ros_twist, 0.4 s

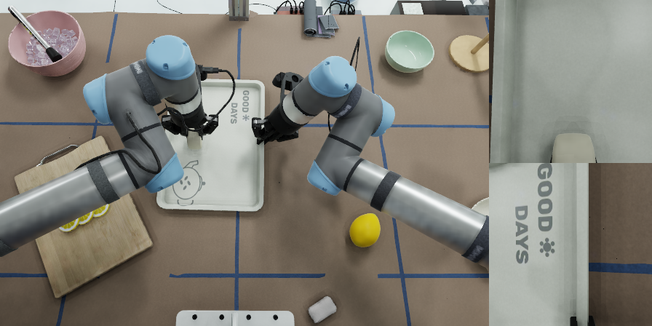R 542 -70 23, -1 39 -92, -3 -92 -39, 12. L 544 108 47, 0 0 -100, 1 -100 0, 30. Camera 194 -16 794, 34 -1 -94, 0 -100 1

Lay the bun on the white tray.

right_twist: {linear: {x: 0.000, y: 0.000, z: 0.000}, angular: {x: 0.00, y: 0.00, z: 0.00}}
right_gripper: {position: 0.000}
left_twist: {linear: {x: 0.000, y: 0.000, z: -0.016}, angular: {x: 0.00, y: 0.00, z: 0.00}}
left_gripper: {position: 0.029}
